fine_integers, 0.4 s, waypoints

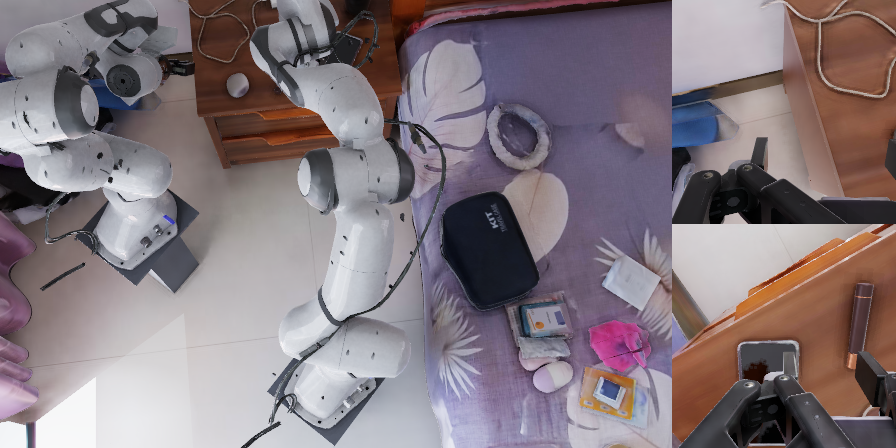R 511 213 563, 0 -1 -100, -26 97 -1, 50. L 306 469 582, 50 29 -82, 50 -87 0, 88. Camera -189 -431 2303, 23 18 -96, 61 -79 0
51079,21303,56286,4050,-31151,160,5004,30650,46906,58227,-27576,-7336,-8718,8831

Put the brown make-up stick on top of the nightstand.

49336,20430,56250,4123,-31075,-5,5019,30658,46914,58237,-27573,-7333,-8717,8880
